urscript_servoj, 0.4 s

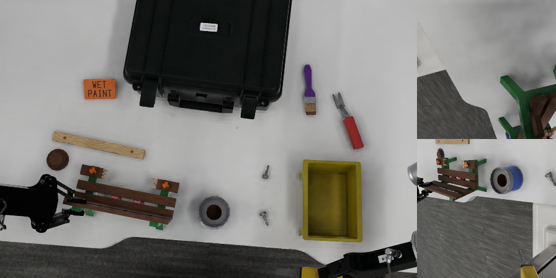R joints 9 91 -96 -76 92 100 -2, 162 -173 187, -29 71 -64, -3 -68 -73, 16. L joints -21 -86 128 29 47 79 154, 230 230 98, 5 -80 -60, 97 -9 21, 14. Camera 156 3 975, 23 2 -97, 10 -99 0
servoj([0.1503, 1.5854, -1.6765, -1.3259, 1.6104, 1.7481, -0.0412]) # right
rq_move(190) # right
servoj([-0.3578, -1.4941, 2.2322, 0.5022, 0.8134, 1.3871, 2.6894]) # left
rq_move(196) # left

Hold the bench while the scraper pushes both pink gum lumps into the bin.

servoj([0.1500, 1.5848, -1.6765, -1.3246, 1.6112, 1.7480, -0.0425]) # right
rq_move(255) # right
servoj([-0.3276, -1.4366, 2.2662, 0.6718, 0.7104, 1.3198, 2.7116]) # left
rq_move(255) # left
